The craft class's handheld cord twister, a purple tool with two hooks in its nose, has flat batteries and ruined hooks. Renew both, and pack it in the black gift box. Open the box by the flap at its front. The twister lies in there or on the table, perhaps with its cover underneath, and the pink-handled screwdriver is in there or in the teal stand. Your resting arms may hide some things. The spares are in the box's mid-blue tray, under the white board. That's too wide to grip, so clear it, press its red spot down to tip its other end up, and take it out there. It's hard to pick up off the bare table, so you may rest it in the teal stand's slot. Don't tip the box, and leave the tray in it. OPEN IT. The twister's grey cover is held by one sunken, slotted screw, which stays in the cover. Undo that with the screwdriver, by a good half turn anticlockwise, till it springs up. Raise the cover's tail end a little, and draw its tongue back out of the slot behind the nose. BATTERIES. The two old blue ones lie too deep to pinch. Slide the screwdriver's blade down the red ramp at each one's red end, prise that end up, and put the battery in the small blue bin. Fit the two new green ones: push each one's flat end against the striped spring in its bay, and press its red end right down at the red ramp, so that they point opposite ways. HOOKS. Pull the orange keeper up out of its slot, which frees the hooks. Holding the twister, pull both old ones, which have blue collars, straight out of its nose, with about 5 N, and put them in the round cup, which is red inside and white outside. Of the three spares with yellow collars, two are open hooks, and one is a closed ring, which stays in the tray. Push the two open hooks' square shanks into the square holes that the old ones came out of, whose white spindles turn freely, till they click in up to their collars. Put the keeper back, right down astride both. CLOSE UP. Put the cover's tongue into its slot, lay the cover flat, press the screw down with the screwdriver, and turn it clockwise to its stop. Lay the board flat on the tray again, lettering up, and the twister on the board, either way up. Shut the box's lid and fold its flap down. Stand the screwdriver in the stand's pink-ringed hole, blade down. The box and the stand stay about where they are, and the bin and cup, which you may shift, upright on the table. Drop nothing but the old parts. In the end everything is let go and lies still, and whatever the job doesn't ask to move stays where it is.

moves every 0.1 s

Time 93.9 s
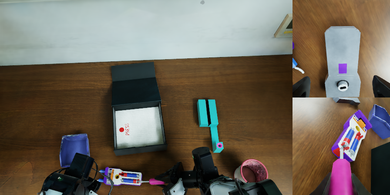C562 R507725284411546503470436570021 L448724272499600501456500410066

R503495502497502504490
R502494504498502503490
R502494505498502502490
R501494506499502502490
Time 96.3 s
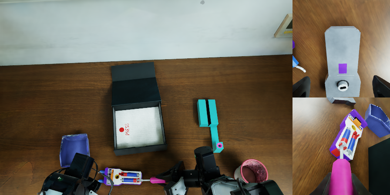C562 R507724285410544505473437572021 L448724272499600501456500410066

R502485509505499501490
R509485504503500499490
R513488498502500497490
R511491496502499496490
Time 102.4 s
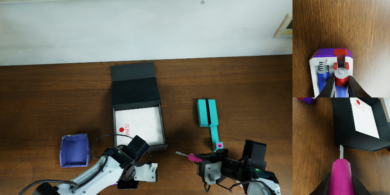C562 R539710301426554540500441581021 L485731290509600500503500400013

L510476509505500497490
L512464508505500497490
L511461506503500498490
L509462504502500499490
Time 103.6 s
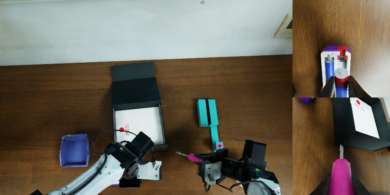C562 R539710301426554540500441581021 L488721289508600500502500400013

L501496503
hold
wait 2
L485489507502496500490
L470479514504491499490
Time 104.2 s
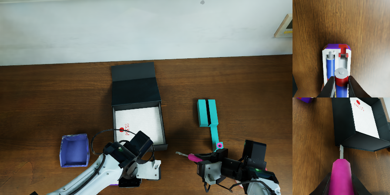C562 R539710301426554540500441581021 L486718290509600501505500400013

L461479520506488499490
L459486521506489500490
L458495518504490502490
L466502510502493503490
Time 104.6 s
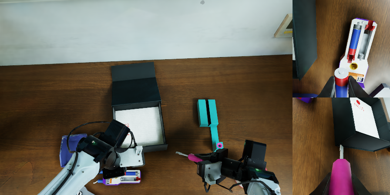C562 R539710301426554540500441581021 L475711297511599509519507402013

L465503508502493503490
L462504507501492504490
L455504511502490504490
L465506507501493504490
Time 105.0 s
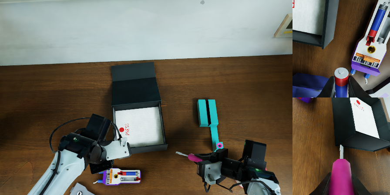C562 R539710302426554540500441581021 L462709303509598515531512406013

L465507506501493504490
L463508508501492504490
L456508512502490504490
L466509507501493504490
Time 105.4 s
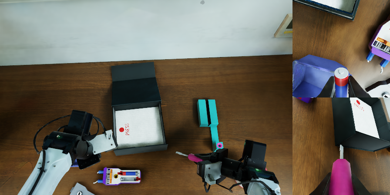C562 R539710302426554540500441581021 L451708307506598520541516410013

L466510507501493504490
L464511509501492504490
L461512510501490504490
L467513507500492504490
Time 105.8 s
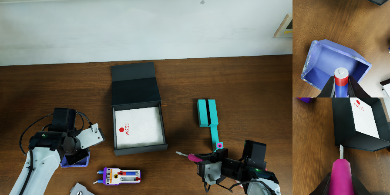C562 R539710302426554540500441581021 L440707312501597526550522416013

L476522504498495504490
L483528501497497503490
L487533497495498503490
L489533493493498503490
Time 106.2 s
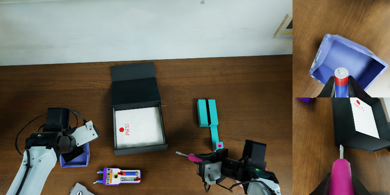C562 R539710302426554540500441581021 L436710315499596529553525419013

L490530493494499502490
L491528493494499502490
L491528492494499502490
L492527492494499502490
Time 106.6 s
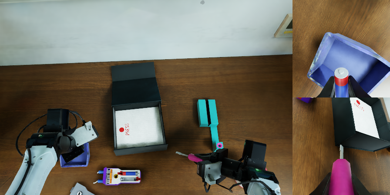C562 R539710302426554540500441581021 L434713315498596529554526420013

L492527492494498502490
L493525492494499502490
L494523491494499502490
L494521490494499502490
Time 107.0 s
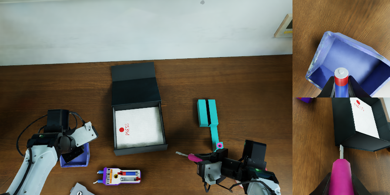C562 R539710302426554540500441581021 L433714316498596529555526420013

L495520491494499502490
L495519491495499501490
L495519491495499501490
L496515492495500501490
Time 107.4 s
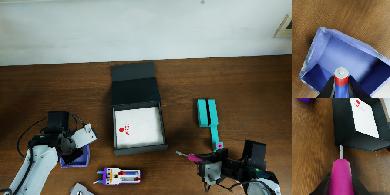C562 R539710302426554540500441581021 L433718314497597526555523420013

L498508496497500501490
L499503499
hold
hold
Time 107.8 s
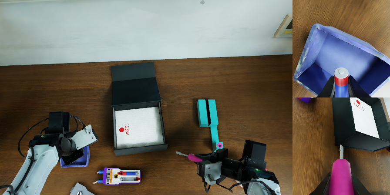C562 R539710302426554540500441581021 L432719313496597524555522420013

hold
L500513500
L500526499
L500523496498500500516
L500512495498500500516
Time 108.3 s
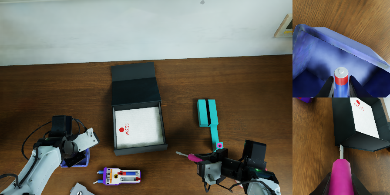C562 R539710302426554540500441581021 L432726313496597524555522419021

L500500500500500500513
L500498501
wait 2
L500491506503500500500
L499483512506500500500
L500460511507500500500
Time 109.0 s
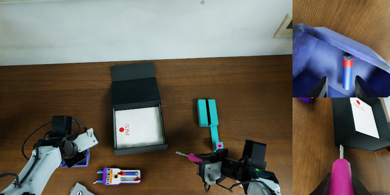C562 R539710302426554540500441581021 L432726312496597523555521419028

L500437510507500500500
L513439507506505500538
L526455503504509499538
L533477492499511499518
